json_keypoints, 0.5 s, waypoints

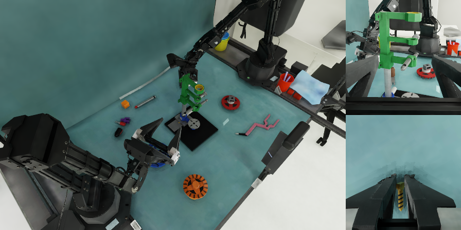R 203 -129 16, 14 31 -94, 86 -51 -3, 8. L -29 174 218, 24 -96 17, -97 -24 0, 62. Camera -332 450 824, 43 -42 -80, -69 -72 0
{"right": {"points": [186.0, -166.0, 129.2, 191.5, -121.9, 16.9, 215.3, -135.8, 16.0]}, "left": {"points": [-57.9, 289.2, 197.7, -69.3, 164.5, 217.9, 10.4, 184.4, 218.3]}}

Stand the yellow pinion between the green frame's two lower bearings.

{"right": {"points": [186.5, -165.3, 132.4, 185.8, -116.9, 20.5, 222.6, -138.5, 19.1]}, "left": {"points": [-57.8, 289.2, 197.6, -69.6, 164.4, 217.8, 10.9, 184.5, 218.4]}}
